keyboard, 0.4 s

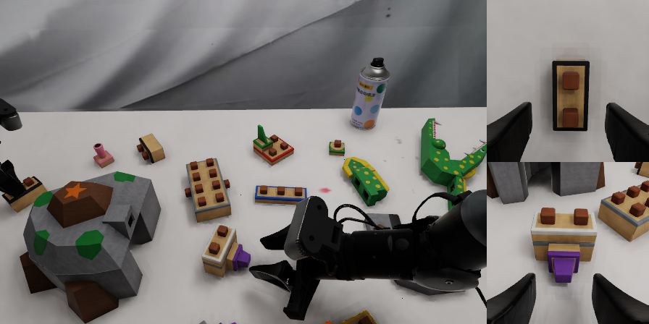R 11 430 256, -81 49 30, 34 -1 94, 43. L -454 410 414, 10 98 14, 79 1 -61, 57. Camera 471, -3 68 73, 100 5 0

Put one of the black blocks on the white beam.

L> a2 f1 s1 k1 x1
